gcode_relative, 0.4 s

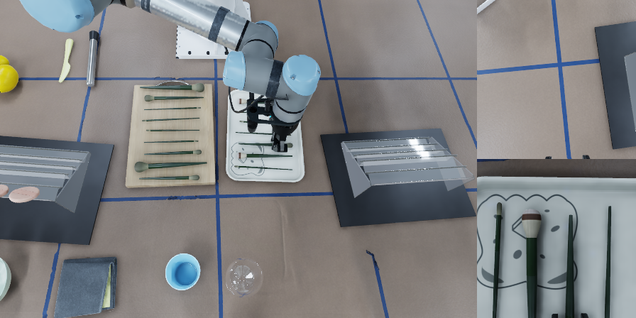R 451 163 19, 0 -1 -100, -100 5 0, 25. L 488 806 217, 1 0 -100, -9 -100 0, 32. Camera 847 -13 808, -40 8 -91, 6 100 6

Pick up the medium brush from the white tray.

T1 G91 G1 X0.0 Y0.1 Z-2.1 A0.0 B0.0 C0.0 S25.4
T2 G91 G1 X0.0 Y0.0 Z0.0 A0.0 B0.0 C0.0 S31.5
